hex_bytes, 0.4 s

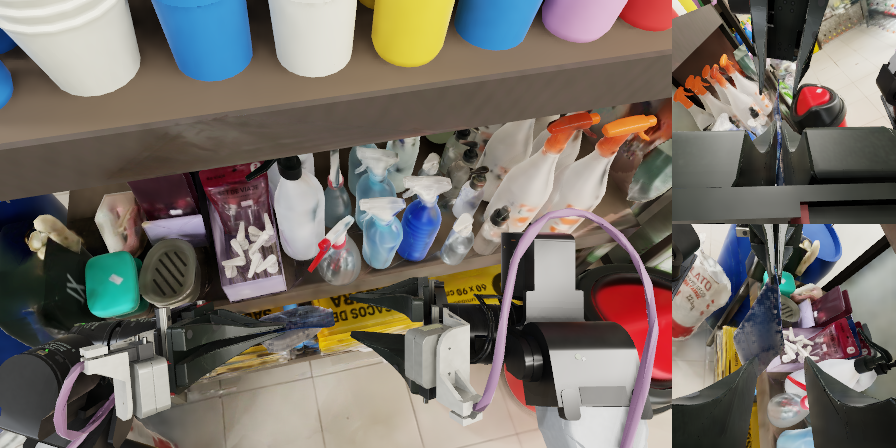R 36 487 156, -98 17 8, -3 -57 82, 39. L -58 476 139, 98 -17 3, 11 47 -88, 3. Camera 816, 2 87 49, 100 -2 0

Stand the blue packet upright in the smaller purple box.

6207EE71D6666D394056B73E7546C49E06BE945FFF
